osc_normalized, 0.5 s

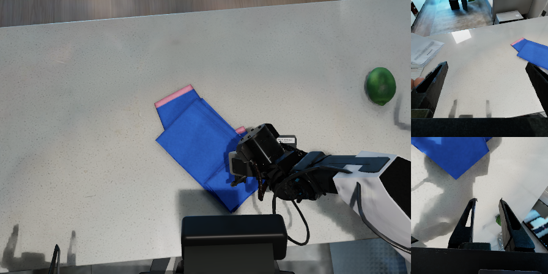R 331 -130 122, 45 -13 -88, 89 1 45, 31. L 149 325 273, 97 -5 -25, -8 -99 -9, 101. Camera 141 30 1014, 25 0 -97, -1 -100 0

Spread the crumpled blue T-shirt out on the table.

[-0.052, 0.371, -0.126, -0.362, 0.104, 0.434, 0.41, 0.000, 0.000, 0.000, 0.000, 0.000, 0.000, -1.00]
